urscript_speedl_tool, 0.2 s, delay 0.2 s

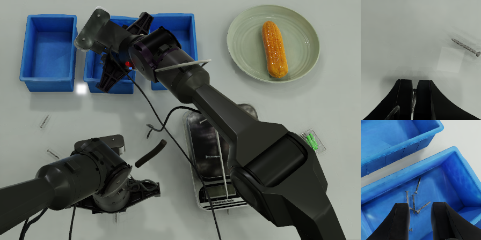R -96 779 497, -39 78 49, 50 -27 83, 18. L -80 839 218, 1 100 1, 99 -1 14, 2. Camera 856, 4 91 42, 100 -4 0

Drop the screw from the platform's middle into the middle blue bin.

speedl(in_tool([-0.192, -0.016, -0.139, 0.21, -0.60, -0.02]), a=5) # right
rq_move(205) # right
speedl(in_tool([-0.001, 0.000, 0.002, 0.00, 0.00, 0.00]), a=5) # left
rq_move(255) # left
